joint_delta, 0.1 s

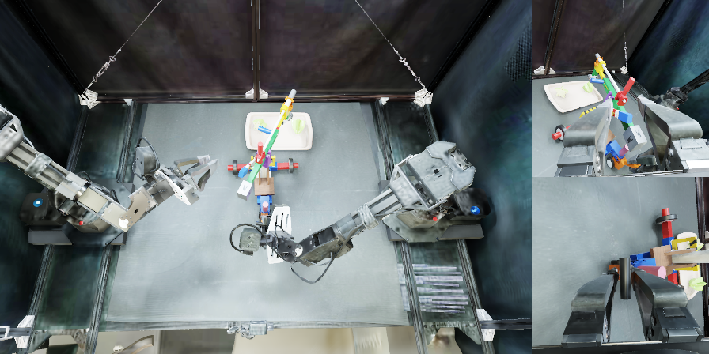R joints 24 21 17 -57 57 60, -45 -18 77, 58 43 -70, 80 -12 59, 11. L joints -30 -15 48 -83 -74 26, 38 107 284, 67 -74 -6, -62 -60 51, 30. Camera -319 -5 974, 41 -2 -91, -2 -100 2

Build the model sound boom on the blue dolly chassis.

R498495512501496506489 L482545469465435580501
